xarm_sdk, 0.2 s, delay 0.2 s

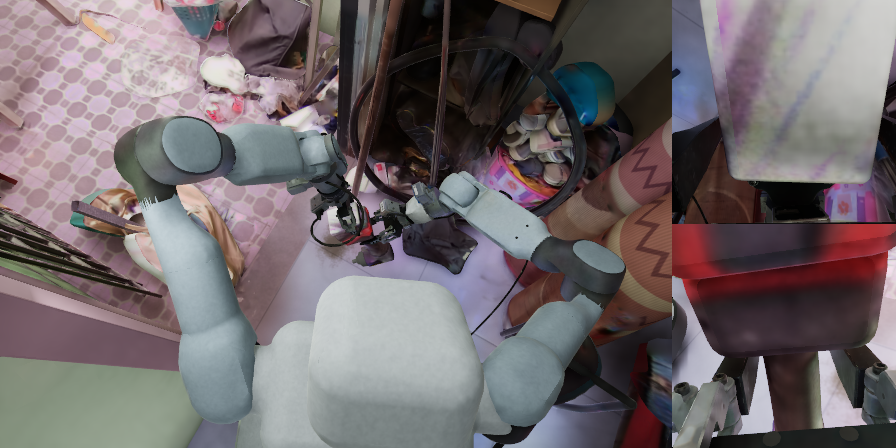R 397 2 280, -27 79 -56, 96 19 -20, 48. L 412 24 361, -12 -38 -92, 96 18 -20, 93. Camera 3 53 1427, 35 2 -94, 7 -100 1
right.set_servo_cartesian([397.0, 2.4, 279.9, -160.1, -53.6, 84.6])
right.set_gripper_position(401)
left.set_servo_cartesian([411.6, 23.7, 360.7, -167.5, 20.0, 105.2])
left.set_gripper_position(778)

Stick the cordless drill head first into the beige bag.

right.set_servo_cartesian([398.2, 1.4, 279.5, -160.2, -53.5, 84.5])
right.set_gripper_position(31)
left.set_servo_cartesian([409.5, 22.4, 360.5, -167.4, 19.9, 104.9])
left.set_gripper_position(302)
